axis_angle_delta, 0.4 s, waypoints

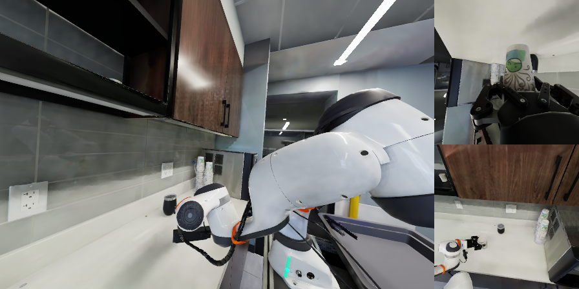R 444 46 165, 49 -76 -43, 83 55 -4, 80. Camera 106 576 505, 38 -92 -1, -92 -38 8

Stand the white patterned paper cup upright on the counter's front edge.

position: 0.2 -1.4 -6.0; rotation: 0.46 -0.85 0.27 1.8; gripper: 8.0
